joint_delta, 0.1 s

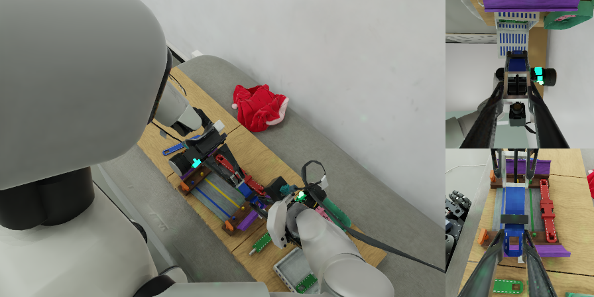R joints -81 -49 121 5 52 31 -24, 262 -89 150, 1 87 -50, 100 0 0, 18. L joints -90 25 -127 3 106 16 21, 262 -27 175, 0 -91 -41, 100 0 0, 24. Camera 22 -224 755, 40 38 -84, 69 -73 0

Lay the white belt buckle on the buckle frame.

R502500500503498501498482 L499501500499500500495515
